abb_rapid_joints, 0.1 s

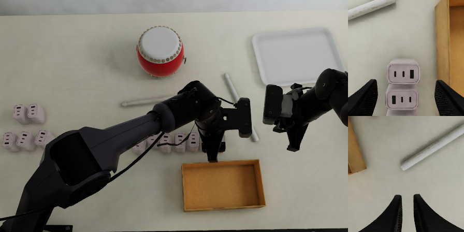R joints -8 99 -60 17 57 -91, 306 -255 117, 2 21 -98, 99 -15 -2, 11. L joints -54 127 -103 -10 57 41, 279 -105 92, 1 -28 -96, -100 -3 0, 60. Camera 17 -13 858, 38 3 -93, 5 -100 -1
T_ROB_R: MoveAbsJ [-8.0,99.3,-60.3,16.7,57.3,-90.7], vmax, fine, tool0;
T_ROB_R: g_MoveTo 11.2;
T_ROB_L: MoveAbsJ [-54.4,127.1,-103.5,-9.5,57.5,41.5], vmax, fine, tool0;
T_ROB_L: g_MoveTo 60.4;

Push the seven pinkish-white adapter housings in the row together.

T_ROB_R: MoveAbsJ [-4.6,99.3,-58.1,22.3,55.4,-98.1], vmax, fine, tool0;
T_ROB_L: MoveAbsJ [-48.2,115.2,-83.4,-12.5,50.1,49.6], vmax, fine, tool0;
T_ROB_L: g_MoveTo 62.0;
